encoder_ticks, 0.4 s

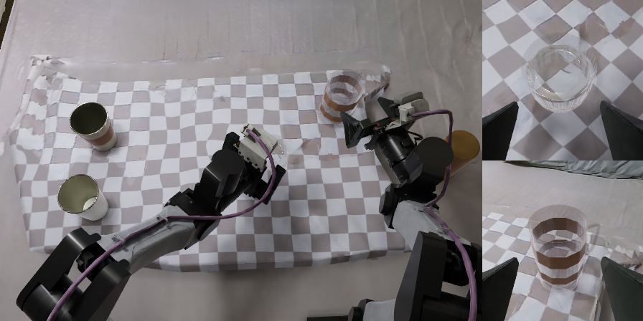R joints -18 90 34 57 -37 1, 428 -284 131, 95 32 2, 32 -95 -1, 86. L joints -42 100 50 25 0 0, 351 -70 42, 67 -61 -41, -67 -74 0, 87. Camera 7 -23 855, 40 0 -92, -5 -100 -2
1841,3068,2439,2694,1625,2065,86,1567,3181,2616,2334,2047,2048,87

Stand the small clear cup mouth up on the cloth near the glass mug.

1841,3067,2439,2694,1625,2065,87,1566,3270,2733,2298,2048,2053,87
